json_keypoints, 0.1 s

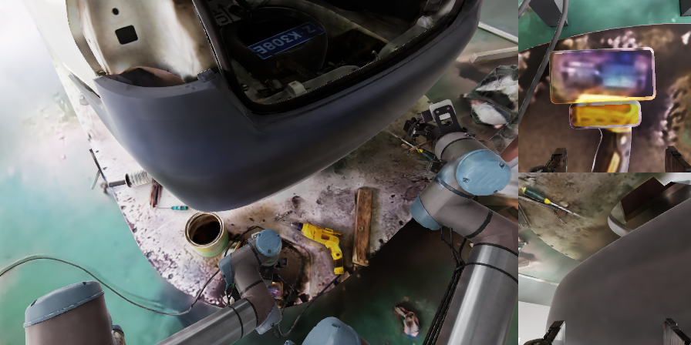R 705 -581 586, 87 -24 -42, 24 97 -6, 87. L 407 -118 93, 0 0 -100, 9 100 0, 88. Camera 196 -100 1097, 54 1 -84, 1 -100 -1
{"right": {"points": [600.5, -552.0, 636.9, 692.6, -632.8, 589.2, 718.0, -528.7, 582.6]}, "left": {"points": [407.3, -118.0, 212.9, 411.4, -64.0, 93.0, 402.0, -171.2, 92.7]}}

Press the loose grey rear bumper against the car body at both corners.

{"right": {"points": [673.9, -582.8, 613.6, 773.1, -663.9, 584.2, 799.5, -559.9, 582.3]}, "left": {"points": [407.2, -118.0, 212.8, 411.4, -64.0, 93.0, 402.0, -171.1, 92.6]}}
